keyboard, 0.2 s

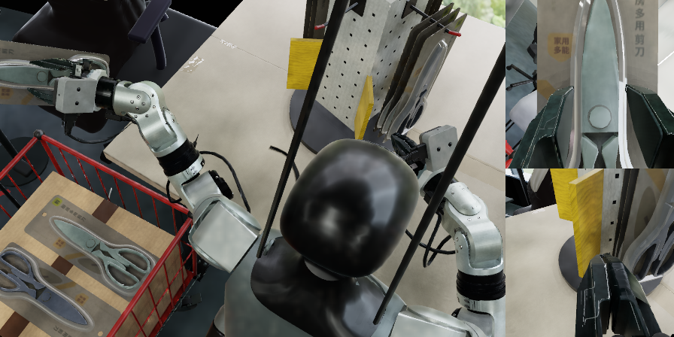R 237 700 479, -42 18 89, 91 2 42, 0. L -337 613 537, -98 -10 20, 21 -72 67, 38. Camera 870, 0 86 52, 100 0 0

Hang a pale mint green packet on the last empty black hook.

L> d48 r17 w25 i2 e10 j10 x38
